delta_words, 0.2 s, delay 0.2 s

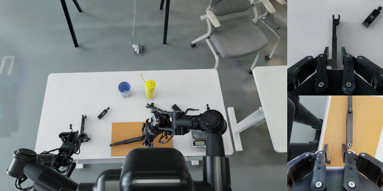R -7 1125 230, -29 95 -15, -22 8 97, 31. L -390 1216 297, -2 74 67, 100 -1 3, 31. Camera 1272, -1 91 41, 100 1 0

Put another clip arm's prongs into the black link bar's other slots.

R right 0 tipaway 0 open 1 L left 2 down 16 away 12 tipaway 0 open 1
